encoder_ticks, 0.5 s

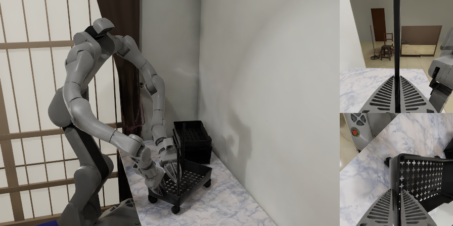R joints -27 -52 -41 -69 -75 61 11, 436 -233 102, 13 49 -86, 22 83 51, 18. L joints 9 15 103 -65 -56 -18 16, 518 -237 190, 58 -74 -34, -79 -62 -1, 9. Camera 972 -1612 1061, -32 88 -34, 94 34 0
1746,1457,1587,1265,1192,2746,2172,18,2145,2220,3219,1303,1416,1843,2229,9

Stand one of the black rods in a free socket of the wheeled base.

1746,1457,1587,1265,1192,2746,2172,15,2156,2206,3216,1335,1416,1830,2216,0
